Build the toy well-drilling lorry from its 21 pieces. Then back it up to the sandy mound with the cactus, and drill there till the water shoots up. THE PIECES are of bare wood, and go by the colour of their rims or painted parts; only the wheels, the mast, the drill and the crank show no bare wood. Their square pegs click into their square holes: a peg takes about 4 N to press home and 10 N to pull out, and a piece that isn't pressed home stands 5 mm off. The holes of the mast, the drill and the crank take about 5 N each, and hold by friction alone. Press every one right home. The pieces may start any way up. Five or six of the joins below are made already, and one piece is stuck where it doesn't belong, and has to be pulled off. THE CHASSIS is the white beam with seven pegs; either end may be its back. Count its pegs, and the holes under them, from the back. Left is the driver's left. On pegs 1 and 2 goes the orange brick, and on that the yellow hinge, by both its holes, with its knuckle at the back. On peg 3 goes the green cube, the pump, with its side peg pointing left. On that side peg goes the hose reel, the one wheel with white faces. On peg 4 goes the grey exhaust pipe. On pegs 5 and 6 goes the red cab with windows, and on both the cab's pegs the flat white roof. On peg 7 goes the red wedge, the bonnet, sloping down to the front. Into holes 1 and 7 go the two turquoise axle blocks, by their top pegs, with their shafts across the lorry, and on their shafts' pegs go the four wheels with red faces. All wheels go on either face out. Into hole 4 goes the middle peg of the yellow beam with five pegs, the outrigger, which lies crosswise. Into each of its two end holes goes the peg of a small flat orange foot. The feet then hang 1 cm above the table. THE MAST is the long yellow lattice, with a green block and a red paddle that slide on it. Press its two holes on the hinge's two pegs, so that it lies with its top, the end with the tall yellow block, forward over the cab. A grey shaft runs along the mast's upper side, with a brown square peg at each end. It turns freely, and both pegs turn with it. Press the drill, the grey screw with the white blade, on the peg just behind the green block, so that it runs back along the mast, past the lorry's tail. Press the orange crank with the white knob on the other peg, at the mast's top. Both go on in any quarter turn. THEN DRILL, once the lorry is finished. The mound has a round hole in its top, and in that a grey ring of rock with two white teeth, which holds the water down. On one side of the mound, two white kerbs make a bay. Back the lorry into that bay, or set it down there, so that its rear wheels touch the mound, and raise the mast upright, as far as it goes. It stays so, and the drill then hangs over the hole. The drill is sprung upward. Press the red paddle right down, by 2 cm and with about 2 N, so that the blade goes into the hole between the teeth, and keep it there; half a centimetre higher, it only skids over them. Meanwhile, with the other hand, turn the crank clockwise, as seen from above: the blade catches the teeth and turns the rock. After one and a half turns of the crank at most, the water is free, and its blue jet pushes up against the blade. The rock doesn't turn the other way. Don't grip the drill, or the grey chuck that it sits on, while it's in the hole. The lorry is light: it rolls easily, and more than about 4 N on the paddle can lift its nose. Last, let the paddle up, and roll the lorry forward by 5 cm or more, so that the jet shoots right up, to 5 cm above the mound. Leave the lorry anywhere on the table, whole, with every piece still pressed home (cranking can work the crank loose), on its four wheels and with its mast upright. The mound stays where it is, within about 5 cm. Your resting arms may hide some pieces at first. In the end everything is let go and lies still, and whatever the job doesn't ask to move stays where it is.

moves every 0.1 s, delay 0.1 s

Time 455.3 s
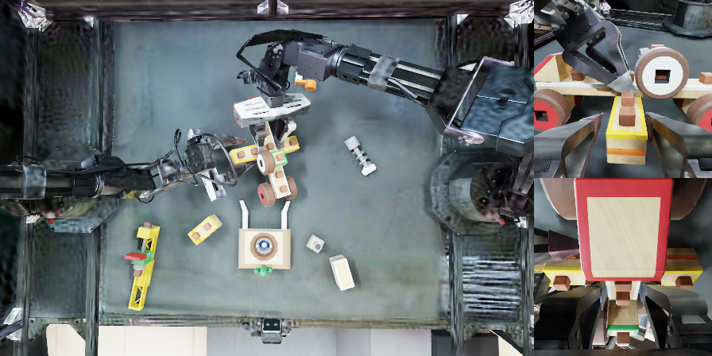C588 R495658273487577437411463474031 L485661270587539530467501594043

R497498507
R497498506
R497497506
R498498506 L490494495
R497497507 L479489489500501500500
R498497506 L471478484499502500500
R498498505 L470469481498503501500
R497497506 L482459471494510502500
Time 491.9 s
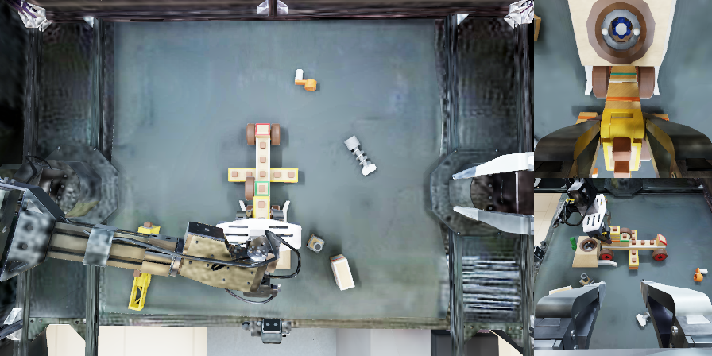C588 R559599248421561502498500400036 L491656238502597526600498499030

R494507500500499497500
R494508500500500497500
R494508501500500497500 L498504499499500501490
R495508500500500497500 L496509496499500502490
R495508500500500497500 L494513496498499503490
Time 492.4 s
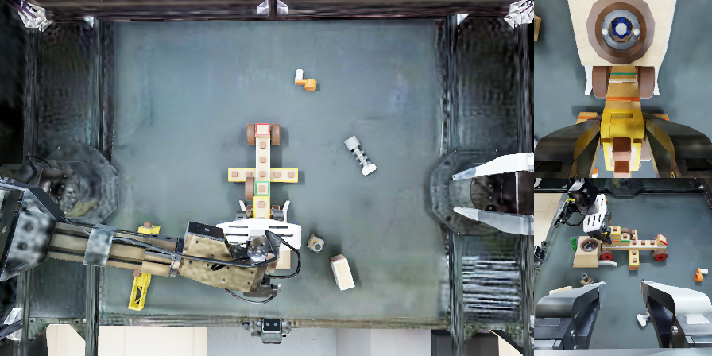C588 R559599248421561501499500400036 L491656238502597526600498499030

R494508501500500496500 L492516495498499504490
R495507500500500497500 L489521494497499506490
R495508500500500497500 L487524493497498507490
R495507500500500497500 L485523493497498507490
R495508501500500497500 L484522492497498506490
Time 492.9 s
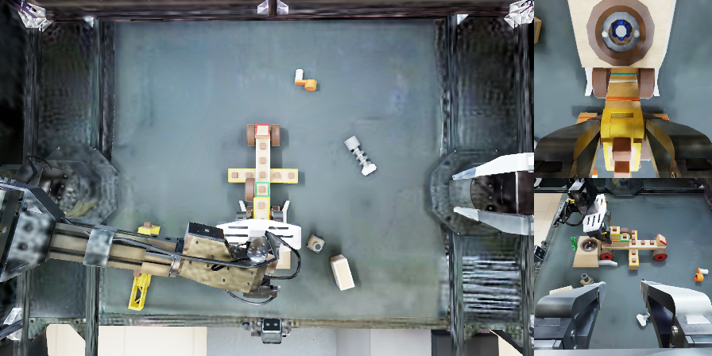C588 R559599248421561501499500400036 L491656237502597525600498498030

R495507501 L488522492497499506490
R495508500500500497500 L492522492498499506490
R495507501 L489522496498499506490
R495508501500500497500 L485521501498499506490
R495507500500500497500 L489522501499499506490
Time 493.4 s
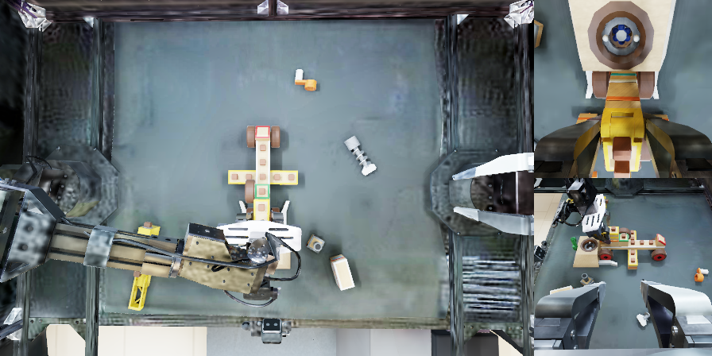C588 R559599248421561501499500400035 L491656236502597524600498499030

R495508501500500497500 L493522500499499506490
R495508501500500497500 L491522499499498507490
R495508501500500497500 L488522497499499506490
R495508501501500497500 L492515500500499504490
R495508501501500497500 L497507502501500502490
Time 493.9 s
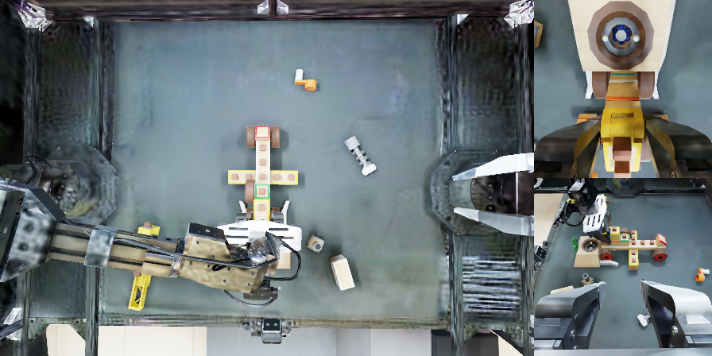C588 R559599247421561501499500400035 L491656236502597524600498499030

R494507500500500497500 L500502505502500500490
R494507500500500497500 L501497505502500499490
R495508500500500497500 L500499505
R495508500500500497500 L500499505
R495508500500500497500 L500499505
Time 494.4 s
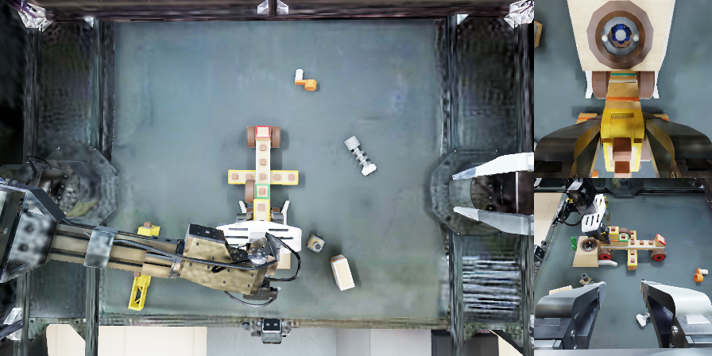C588 R559599248421561501499501400035 L491656237502597525600498498030

R495508500500500497500 L500500505
R495508500500500497500 L500499504
R495508500500500497500 L500500504
R494508500500500497500 L501499504
R494508500500500497500 L500500504
R495508500500500497500 L500500503
R495508499499500497500 L500500504
R495508500500500497500 L501500504
R495508500500500497500 L500500504
R495508500500500497500 L501500504
R495508500499500497500 L500500503
R494507500500500497500 L500500503
R495508500500500497500 L500500503
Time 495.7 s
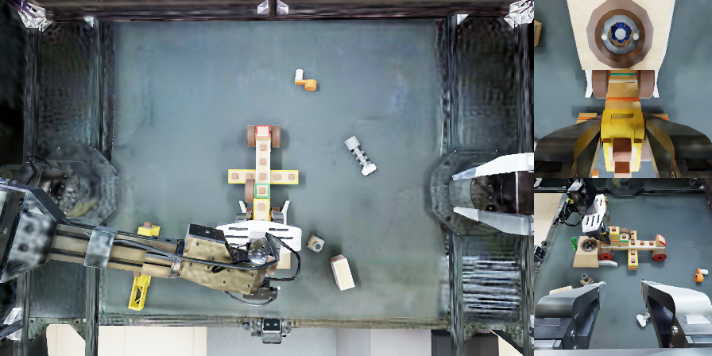C588 R559599248420561501499500400035 L491656237502597525600498498030

R495508500500500497500 L500500503
R495508500500500497500 L500499503
R495507500 L501500503
R495508500500500497500 L500500503501500500514
R495508500500500497500 L501500503501500499514
R495508500500500497500 L500500503500499500512
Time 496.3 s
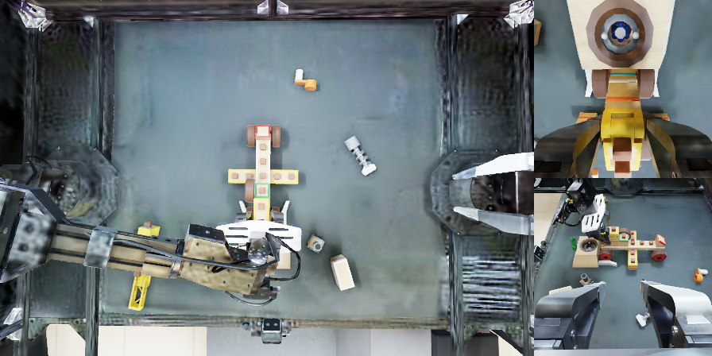C588 R559599248420561501499501400035 L491656237502597526600499498036

R495508500500500496500
R495508500500500497500
R494508500500500497500
R495508500500500497500
R495507500500500497500
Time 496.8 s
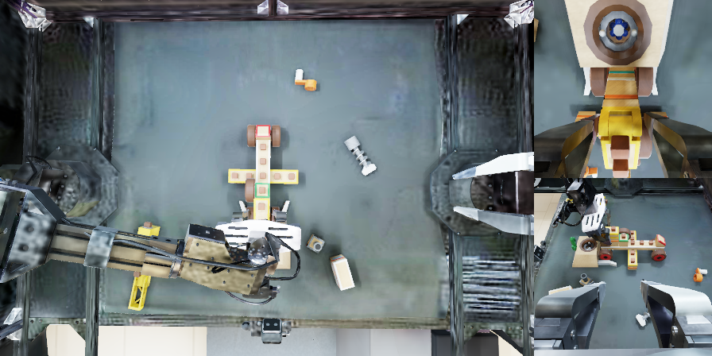C588 R559599248421561502498501400035 L490656237501596526600499498043

R495508500500500497500
R494508499500500497500 L501488498
R495508500499500497500 L500474495
R490509495493501496516 L493453498496492493500
R486511491487504495516 L487436502493485486500
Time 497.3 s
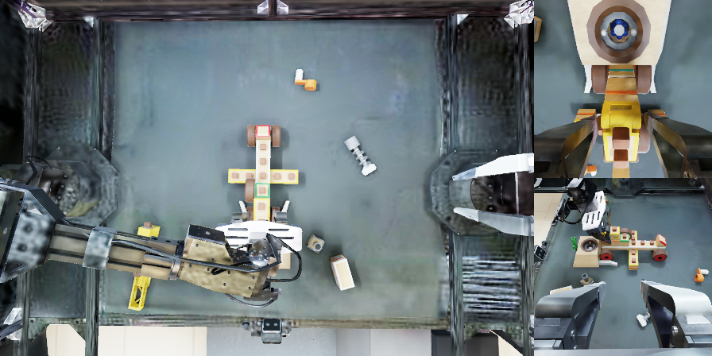C588 R559599247421561501499499400038 L490652237501597525600499500043

R476521485478508490510 L478429509489478480500
R469529480473510486500 L468436515488474479500
R465535478469512482500 L463443518486472478500
R465537477468513481500 L460449516485472479500
R467537479469516481500 L458457515483472480500
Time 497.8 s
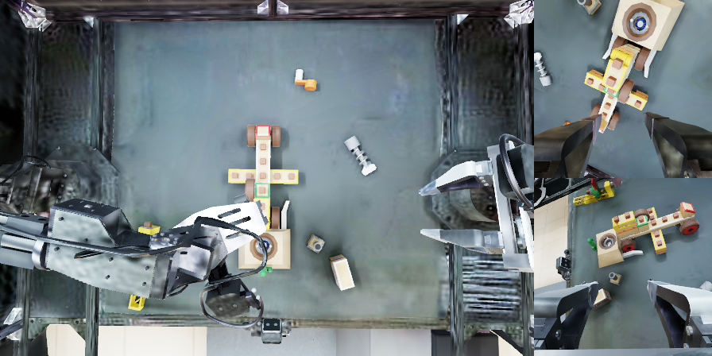C588 R550608240430570487481464408051 L479624241524596513589473537043

R469537481470518481500 L457461515482472480500
R471538482472519480500 L456468513481473480500
R472539482473519480500 L455472512481474481500
R474538484474521480500 L455479509480475482500
R476539485475522479500 L455484508479475482500
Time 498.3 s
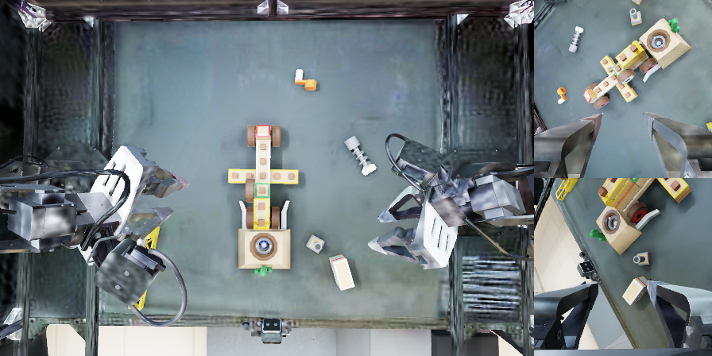C588 R539622232444578472445440443051 L460606247550586503553467578043

R478539486476522479500 L457491506478477483500
R479539486477523479500 L459495506478478483500
R480540488478524479500 L466500504479481485500
R482541489479524479500 L472503502481484487500
R483541490480525478500 L481507502485488492500
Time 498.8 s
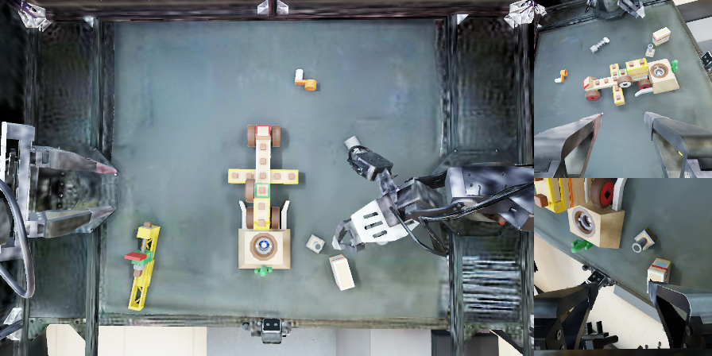C588 R530638226457581460414450491051 L441599249574568498515488598043

R486543492481526477500 L487508501489491495500
R488543493483526478500 L496509501494495499500
R489543494484526478500 L501509500
R491542495487523480500 L505509500
R494539495489520482500 L505508500
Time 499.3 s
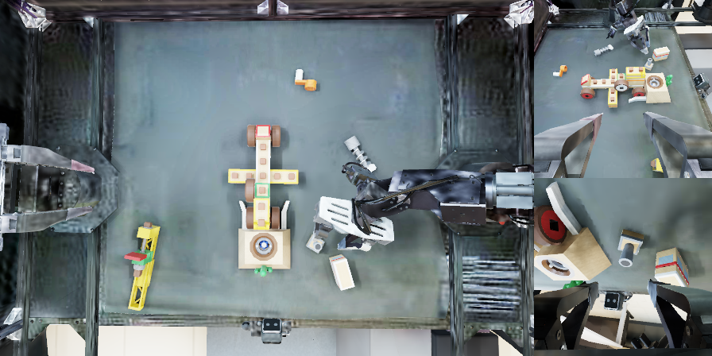C588 R525655222466581453409484537051 L435599250580560497504500600043

R494534495493513488500 L506509500
R495531494496507494500 L506508500
R497520495498502497500 L505508500
R499511497 L505509500
R501506499 L506509501
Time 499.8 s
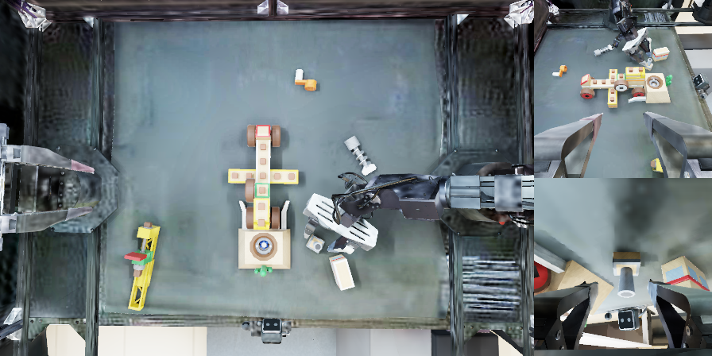C588 R522666220469581451415499552051 L435599250580560497504500600043

R501504499 L506509500
R501504500 L506508500
R501504499 L506509500
R502505499 L506509500
R501503500 L505509500
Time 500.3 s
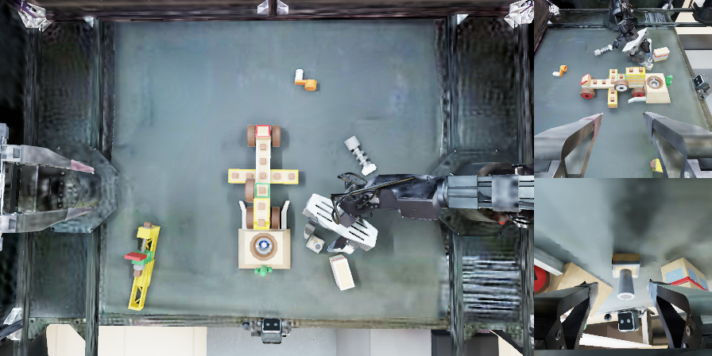C588 R522666220469581450415500552051 L435599250580560497504500600043

R502503499 L505508500
R500503500 L505509499
R501503500 L506508500
R502503499 L506509500
R501503499 L505509500501500503500
R500502499 L505509499
R501503500 L506508499
R500502499 L506509499501501503500
R501502499 L506508500501501503500
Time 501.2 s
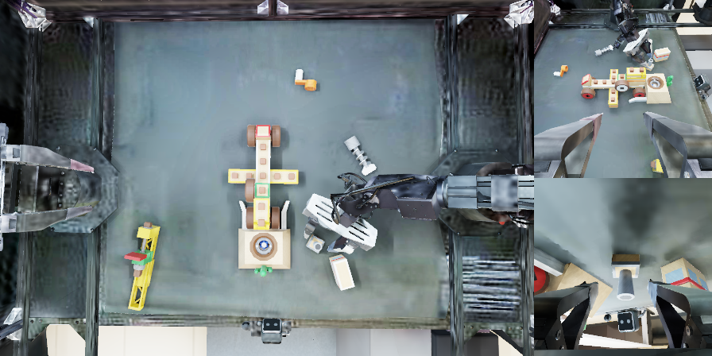C588 R522666220470581450415500552051 L435599250580560497503500600043

R501503499 L506508500501501503500
R502503499 L506508500500500503500
R501502500 L506508500500500503500
R501502499 L505509500501500503500
R501503499 L505509500501500503500
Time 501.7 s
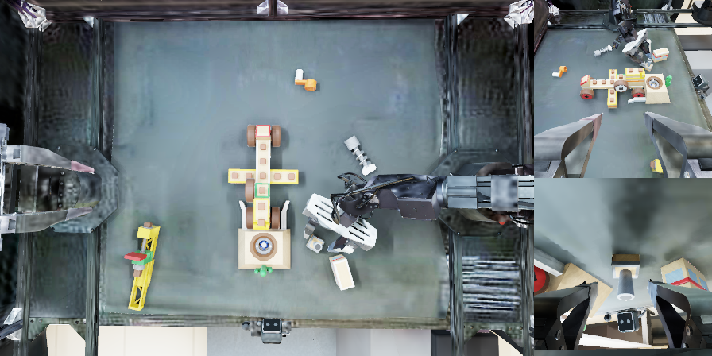C588 R522666220470581450415500552051 L435599250580560497504500600043

R501503500 L505509500501500504500
R501502500 L506509499500501504500
R501502500 L506509499500501504500
R501503500 L506508500500500503500
R501503499 L506509500501500504500
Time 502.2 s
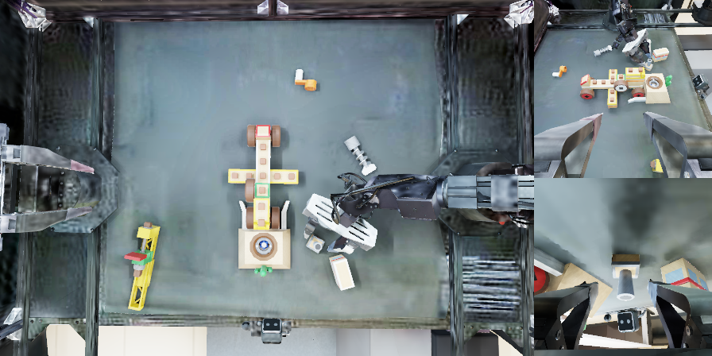C588 R522666220470581450415500552051 L435599250580560497504500600043

R501503500 L506508500501500503500
R501502500 L506508499501500503500
R501502499 L506509499500501504500
R501507499 L506508499501501503500
R500512497 L506509500501500504500
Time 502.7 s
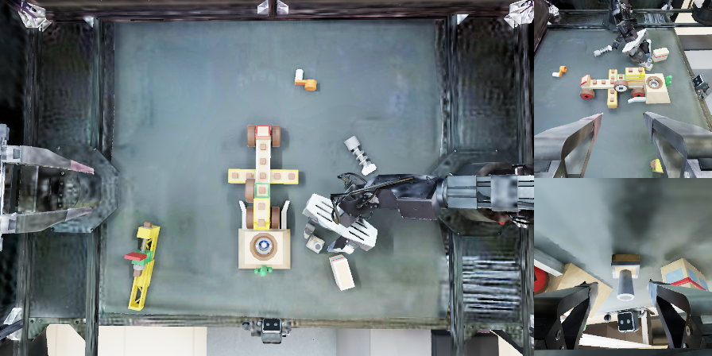C588 R522666220470581450415500552051 L435599250580560497504500600043

R501516496 L506508500501500503500
R501517495 L506509499500501504500
R502518495 L506509499500500504500
R503519495 L506509500500500504500
R504514497 L506509500501500504500
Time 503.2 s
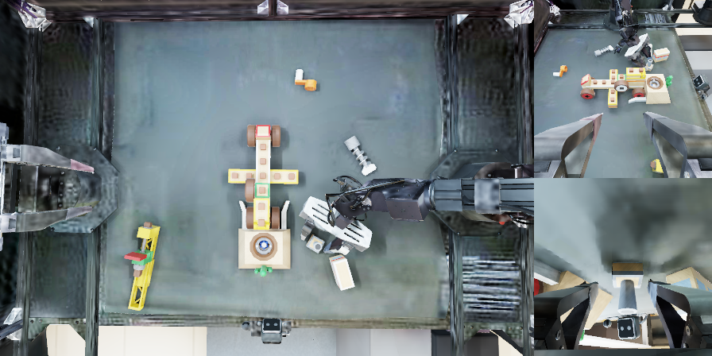C588 R521671218469581450414499552051 L435599250580560497503500600043

R505509498 L506508500501501503500
R505506500501500498487 L506508500501501503500
R504504500501500498487 L506509500501500504500
R504504500501500498460 L506509500500500504500
R504504500500500498461 L506508499500500503500
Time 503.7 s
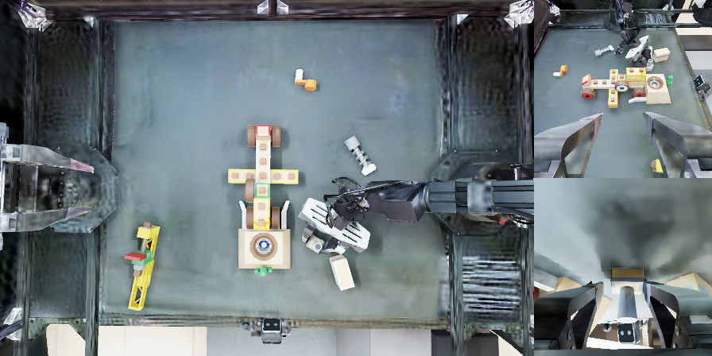C588 R521673218469581451415499552035 L435599250580560497504500600043

R503503500500500499471 L506509499501500504500
R503503500500499499471 L506509500501500504500
R503503500500500499471 L506508499501501503500
R503504501 L506508499501501503500
R503504500 L506509500501501504500
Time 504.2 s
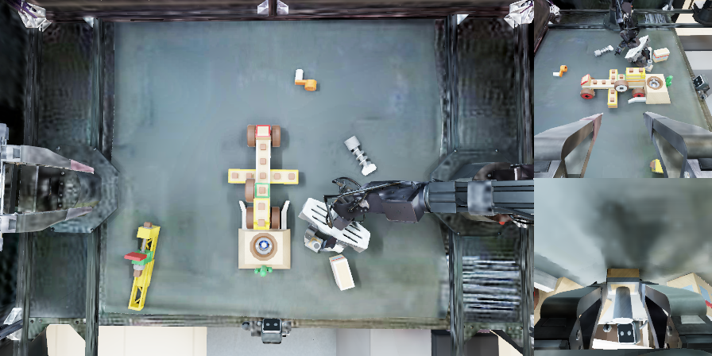C588 R521673218469581451415499552030 L435599250580560497504500600043

R503503500 L506509500501500504500
R503504500 L506509500501500504500
R503503500 L506508500501500503500
R503504500 L506508499501501503500
R503504500 L506508499500501504500
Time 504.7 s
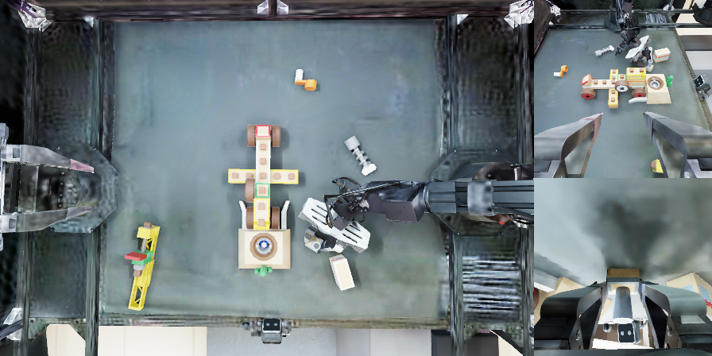C588 R521673218469581451415499552030 L435599250580560497503500600043

R503504500 L506509499500501504500
R503504500 L506509500501500504500
R503504500 L506509501501500504500
R503504501 L506508500501500503500
R503503501 L506508499500501503500
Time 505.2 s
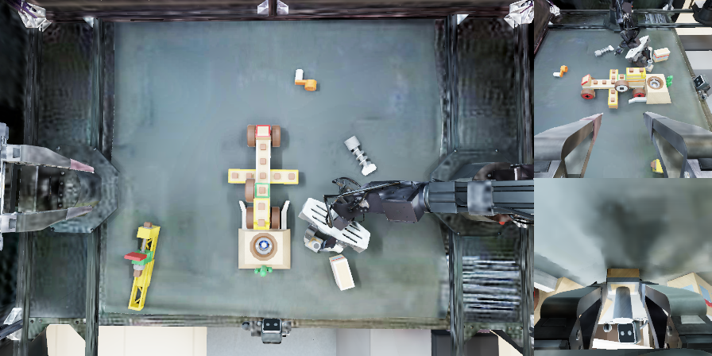C588 R521673218469581451415499552030 L435599250580560497504500600043

R503503500 L506509499501500504500
R504503500 L506508500500500503500
R503503500 L506508499501501503500
R504503500 L506509500501500504500
R503502500 L506508500501500503500
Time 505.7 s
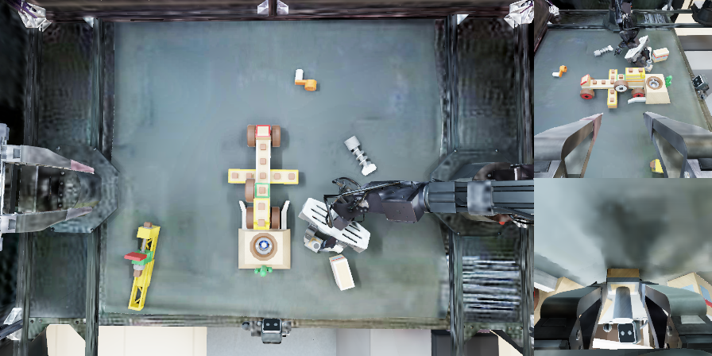C588 R521673218469581451415499552030 L435599250580560497504500600043

R503503500 L506509499501501504500
R504504500 L506508499501501503500
R503503500 L506509500501501504500
R503503500 L506509499500501504500
R503503500 L506509500500500504500
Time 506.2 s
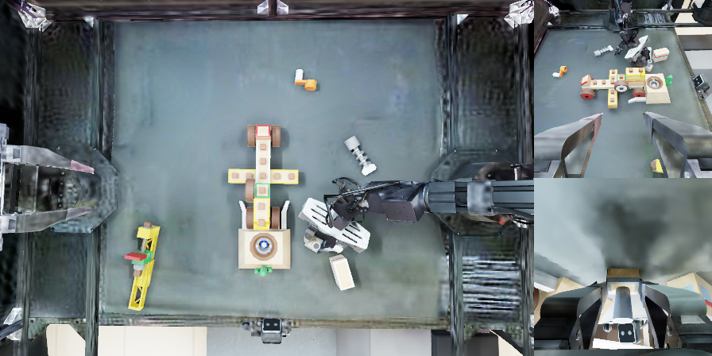C588 R521673218469581451415499552030 L435599249580560497504500600043

R503503500 L506508500500500503500
R503502500 L506508500501500503500
R503503500 L506509500501500504500
R503503500 L506509500501500504500
R502502501 L506509499501501504500
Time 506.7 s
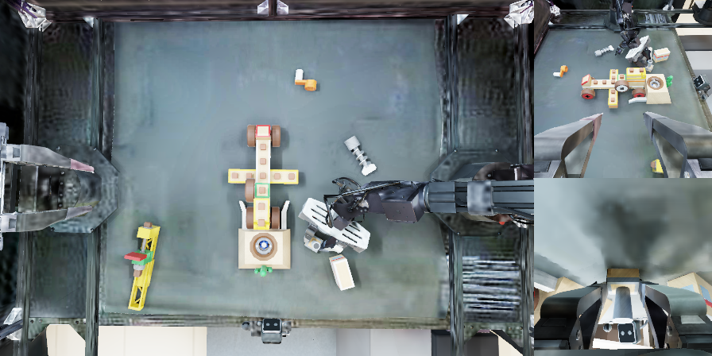C588 R521673218469581451415499552030 L435599250580560497503500600043

R503502500 L506509499501501504500
R503503501 L506508499500501503500
R499489500 L506509500501500504500
R497477500500500500490 L506508500501500503500
R483458500498497504490 L506509500501500504500
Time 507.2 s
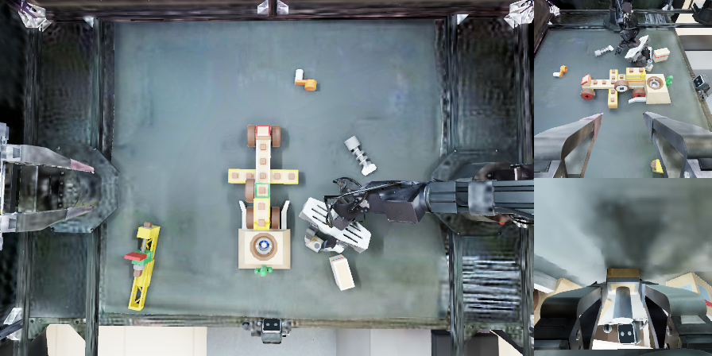C588 R522672218470582451415501553030 L435599250580560497504500600043

R467443500497494508490 L506509499500501504500
R460434505497491510490 L506509500500500504500
R458431511498491510490 L506508500500500503500
R462428516500491509490 L506508499501500503500
R465425519502491509490 L506509499501500504500
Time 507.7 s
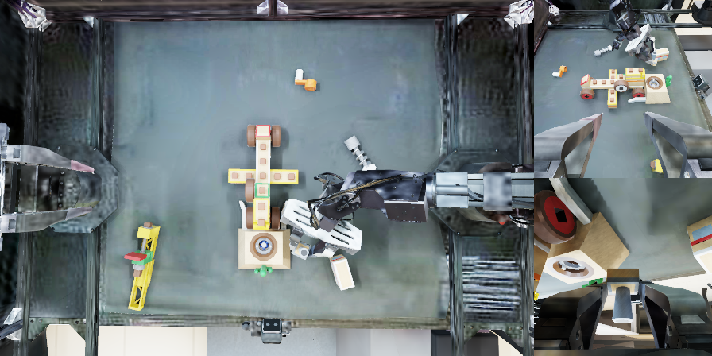C588 R510651219471578444410497543030 L435599250580560497504500600043

R472425525504491509490 L506508499501501503500
R476424529506492508490 L506508499501501503500
R479436542508492505490 L505509500500500504500
R479448551510490503490 L506508500500500503500
R479486555507489498490 L506509500501500504500
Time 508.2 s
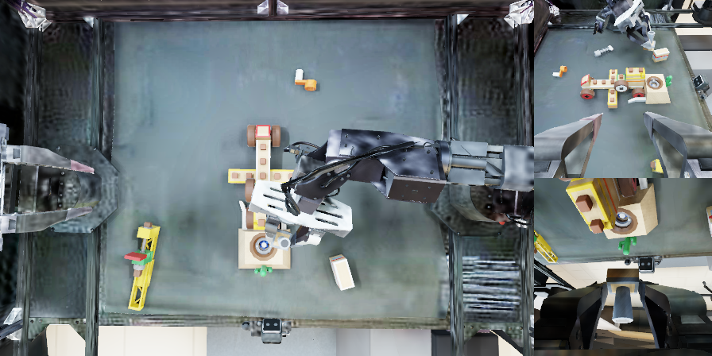C588 R500625230474580446405488528030 L435599249580560497504500600043

R479515555504487495490 L506509501501500504500
R483535550500487493490 L506509500501501504500
R486540547498487493490 L506509500501501504500
R491537538498490495490 L506508500500500503500
R494532532498492497490 L506508500501500503500
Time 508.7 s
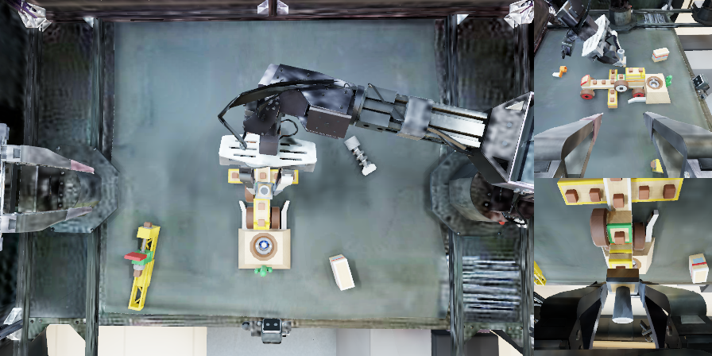C588 R493637251494583444400498508030 L435599250580560497504500600043

R496523519499496500490 L506508500501500504500
R496516511 L506509500501500504500
R496505506501500503490 L506508499500500503500
R499499503 L506509499500501504500
R499494502 L506509499500501504500
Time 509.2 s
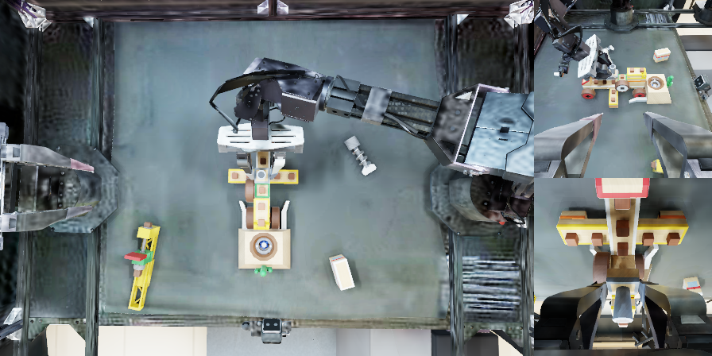C588 R492648257499582442400501502030 L435599250580560497504500600043

R499494502 L506508500501500503500
R500494501 L506509500501500504500
R500494502 L506509499501501504500
R499494502 L506508499500501503500
R499493502 L506508499500501503500
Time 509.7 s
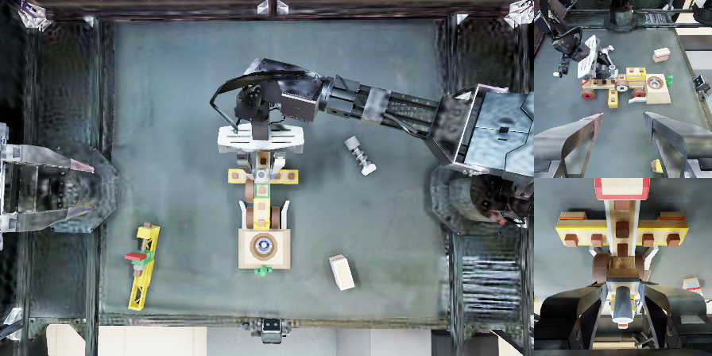C588 R492649257499582442400501502030 L435599250580560497504500600043

R499493501 L506508500501500504500
R499492502 L506508500501500503500
R499492502 L506508500501500503500
R499493502 L506508500501500504500
R499493502 L506509499501500504500
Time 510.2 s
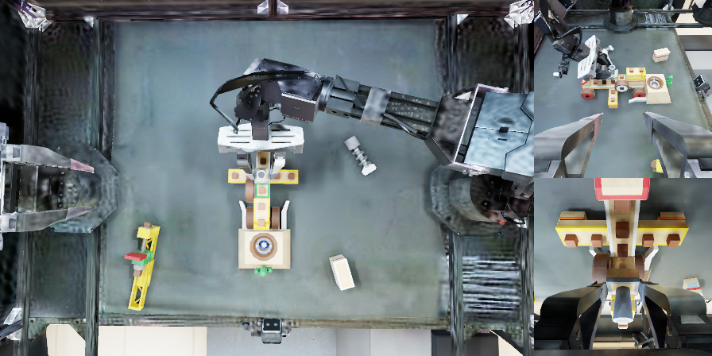C588 R492649257499582442400501502030 L435599250580560497503500600043

R499493502 L506509498500501504500
R499493502 L506508498500502503500
R499495501 L506508500501500503500
R499495501 L506509501501500504500
R500495501 L506508499501501503500
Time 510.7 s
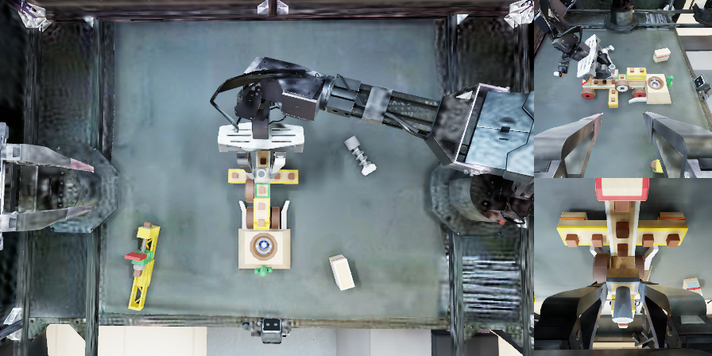C588 R492648257499582442400501503030 L435599250580560497503500600043

R499495501 L506508500501500503500
R500496501 L506508500500500503500
R499496500 L506509499501501504500
R500496501 L506509499501501504500
R500497500 L506509500501500504500
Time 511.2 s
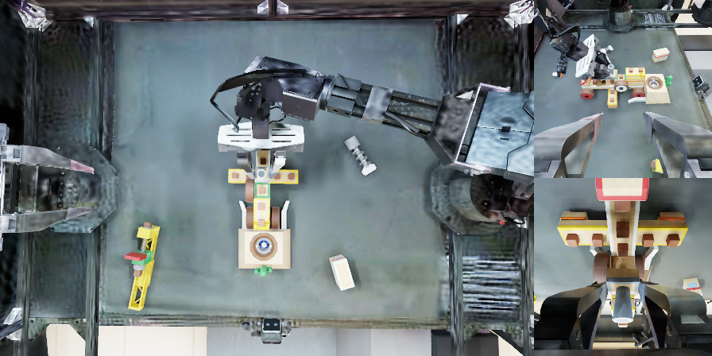C588 R492648257499582442400500502030 L435599250580560497504500600043

R499496500 L506508500501500503500
R499496499 L506509499500500504500
R499496500 L506508499500501503500
R499496500 L506508499500501503500
R500496501 L506508500501500504500
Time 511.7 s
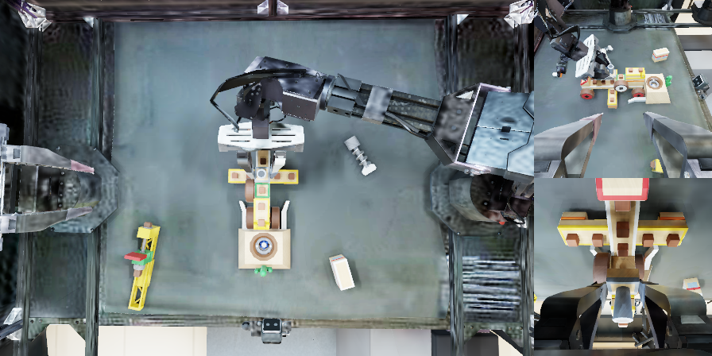C588 R492648257499582442400500502030 L435599250580560497504500600043

R500496500 L506508500501500504500
R499497500 L506509499501501504500
L506509499501501504500
R499498500 L506508500501500503500
R500498501 L506509500501500504500
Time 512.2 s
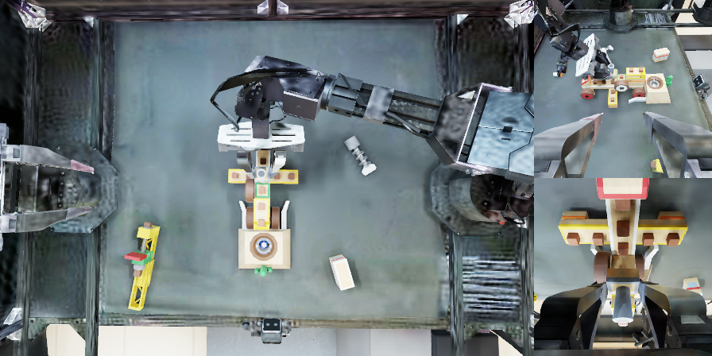C588 R492648257498582443400500503030 L435599250580560497504500600043

L506509499500501504500
L506508498500501503500
L506507500500500503500
L506508500501500503500
L506509500501500504500
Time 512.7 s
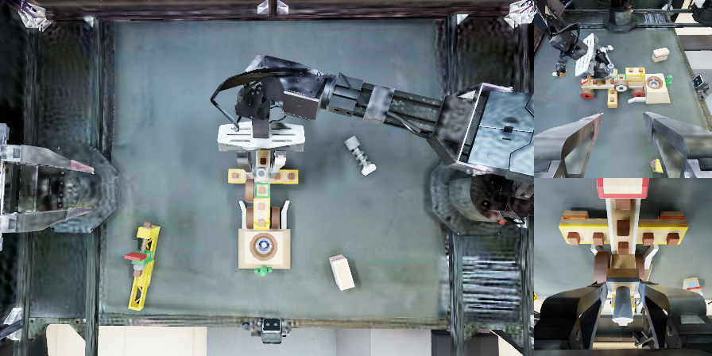C588 R492647257498582443400500503030 L435599250580560497504500600043

L506509499501500504500
L506508499500501503500
L506507498500501503500
L506508501501500503500
L506509500501500504500
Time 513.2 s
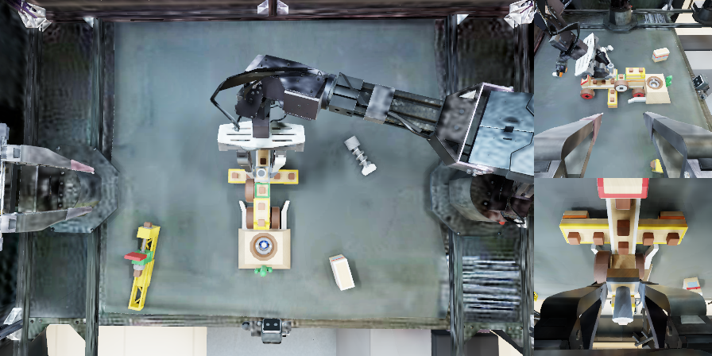C588 R492647258498582443400499503030 L435599250580560497504500600043

L506509500501500504500
R502503500498500500490 L506509498501501504500
R503508501498501500490 L506508499500501503500
R503512501 L506508498500501503500
R502515502 L506508500500500504500
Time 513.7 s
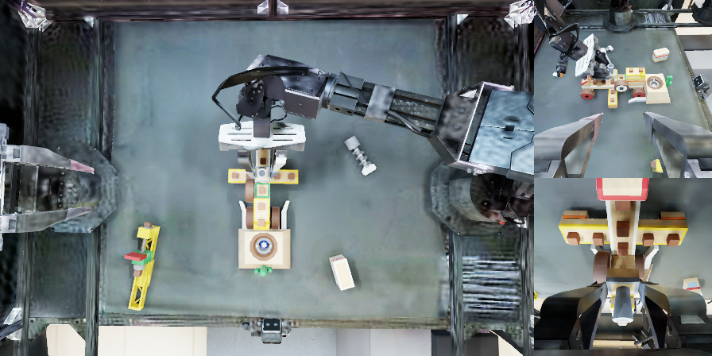C588 R492648258497581442400499503030 L435599250580560497504500600043

R502516500 L506508500501500504500
R501517500 L506508500501500503500
R500514499 L506508500501500503500
R499511498 L506508499501501503500
R500511496498500497490 L506508499500501503500
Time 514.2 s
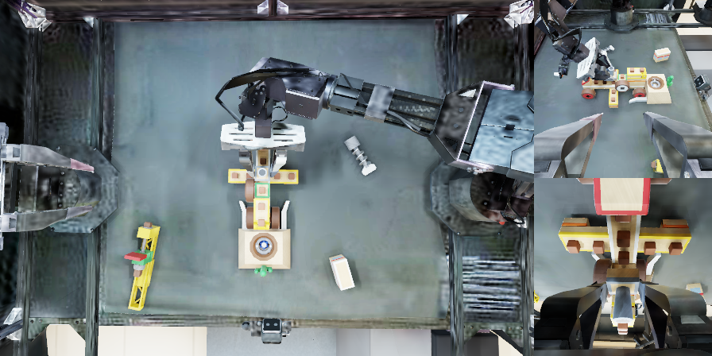C588 R492651258496581442400497503030 L435599250580560498503500600043

R500511497 L506508499500501503500
R500510498 L506509500501500504500
R499510498 L506508500501500504500
R499509498 L506508499501500503500
R499508500 L506508499500501503500
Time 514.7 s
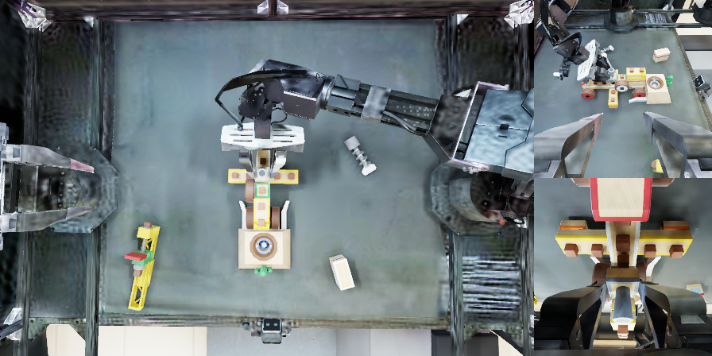C588 R492652258497581441400499503030 L435599250580560497503500600043

R499504499 L506509499501501504500
R499505499 L506509500500500504500
R499504499 L506508500500500503500
R499505499 L506508499500500503500
R499504499 L506509500501500504500
